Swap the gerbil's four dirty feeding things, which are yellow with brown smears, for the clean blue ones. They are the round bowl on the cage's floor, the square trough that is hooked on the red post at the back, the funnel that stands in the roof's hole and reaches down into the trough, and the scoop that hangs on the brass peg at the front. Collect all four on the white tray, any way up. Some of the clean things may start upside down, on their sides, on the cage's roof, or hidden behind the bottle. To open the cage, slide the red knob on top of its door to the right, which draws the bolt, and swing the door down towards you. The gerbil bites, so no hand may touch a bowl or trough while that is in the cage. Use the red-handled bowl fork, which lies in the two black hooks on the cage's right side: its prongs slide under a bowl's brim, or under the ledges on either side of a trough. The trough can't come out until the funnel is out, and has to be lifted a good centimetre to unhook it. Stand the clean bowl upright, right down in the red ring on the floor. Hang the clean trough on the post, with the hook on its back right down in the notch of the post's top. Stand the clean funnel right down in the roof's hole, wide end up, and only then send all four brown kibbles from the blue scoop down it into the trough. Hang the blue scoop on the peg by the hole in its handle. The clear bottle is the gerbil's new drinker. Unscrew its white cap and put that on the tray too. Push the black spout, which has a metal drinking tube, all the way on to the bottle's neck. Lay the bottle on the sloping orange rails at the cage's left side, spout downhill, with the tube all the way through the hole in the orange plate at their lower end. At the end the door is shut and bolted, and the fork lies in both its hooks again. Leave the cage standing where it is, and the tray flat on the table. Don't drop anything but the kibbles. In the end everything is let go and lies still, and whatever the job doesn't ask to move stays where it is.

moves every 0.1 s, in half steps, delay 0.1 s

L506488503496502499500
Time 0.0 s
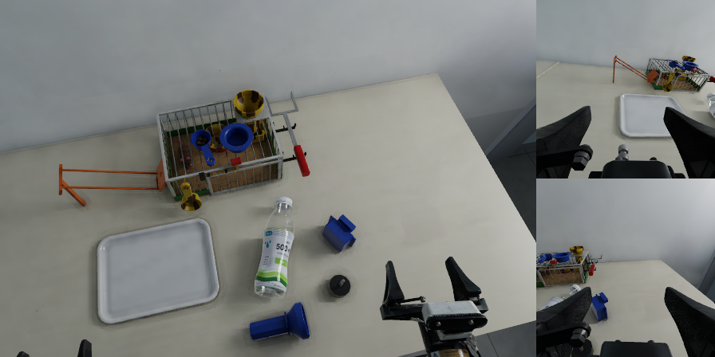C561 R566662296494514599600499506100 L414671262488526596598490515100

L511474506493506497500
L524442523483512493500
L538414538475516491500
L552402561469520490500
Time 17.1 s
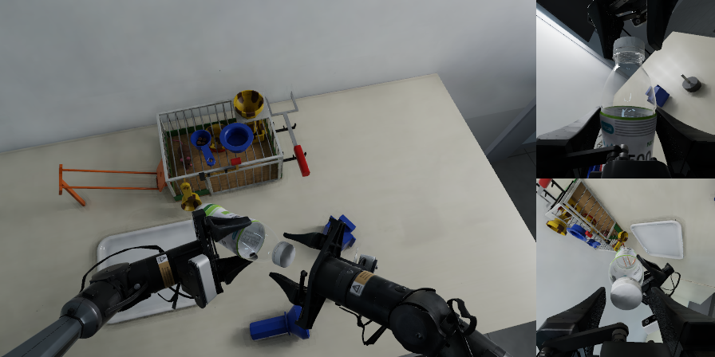C561 R506651295428549550467539414054 L493662308590516540512579440069

R504504503500502500480
R502504500500500498489
R502504500500500498489
R502504500500500500489
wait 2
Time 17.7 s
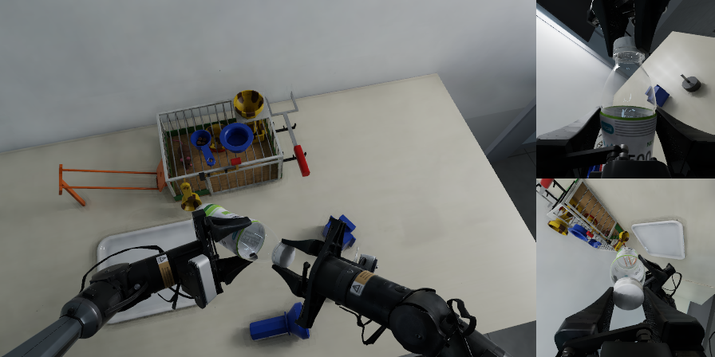C561 R506651296429549550466539414038 L493662308590516540512579440069

hold
hold
R500502498531480477490
R502500498562460455490
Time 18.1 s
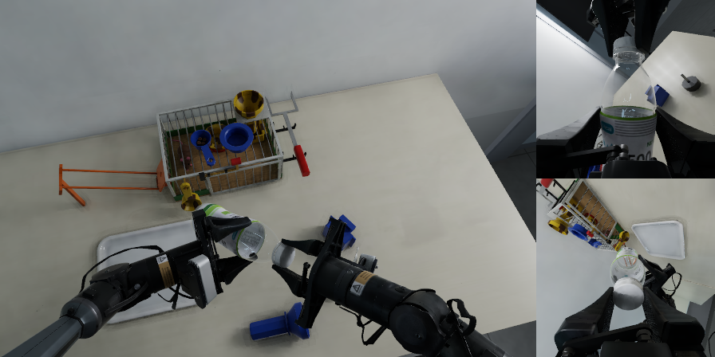C561 R506652296428548550468541415038 L493662308590516540512579440069

R502500498583444439490
R502498498595438431490
R502498498597436429490
R502496498597436431490
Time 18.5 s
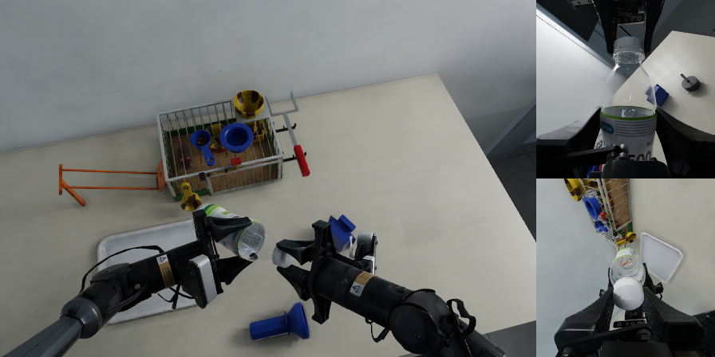C561 R507652295429549550509578438038 L493663308590517540512579440069

R503496496597436431490
R503494496597436431490
R503494496594438433490
R503494496597436431490
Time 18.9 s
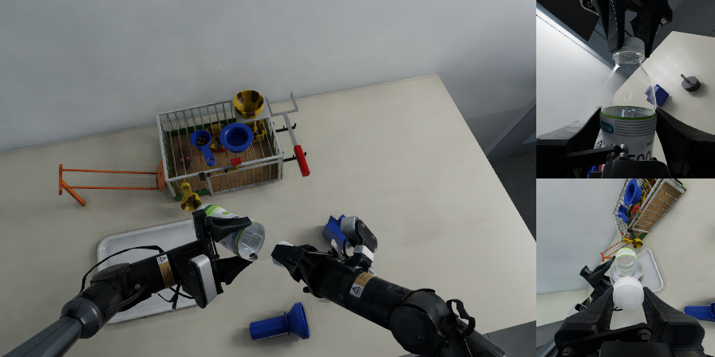C561 R507653296429549550555584496038 L493663308590517540512579440069

R503492496597436431490
R503492496597436431490
R501492496597436431490
R501492494597434431490
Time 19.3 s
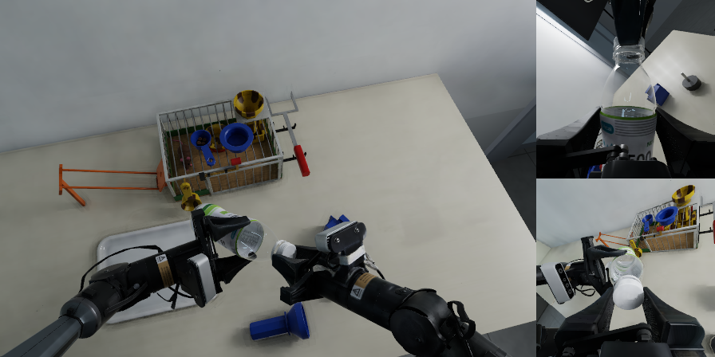C561 R508652296429549550570544556038 L493663309590517540512579440069

R501492494596434433490
R499492494594434433490
R499494494594436433490
R500494492592438434490
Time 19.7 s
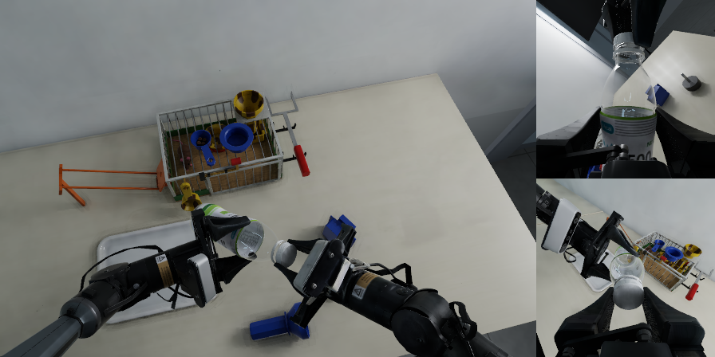C561 R508652296429549551547479586038 L493663309590516540512579440069

R500494492594436433490
R499494494594436433490
R502490492564456455490 L497500504
R506488491533478478490 L495502503
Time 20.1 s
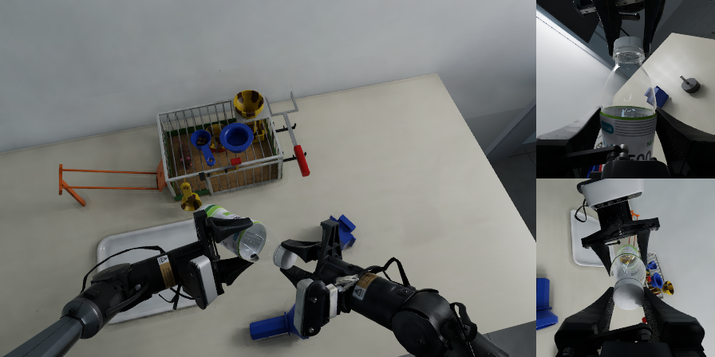C561 R508651296430550550500429570038 L494662308591516539512579440069

R510486488511492494490 L495502505
R513482484 L495502505
R513484484 L495502505
R511486486 L495502505
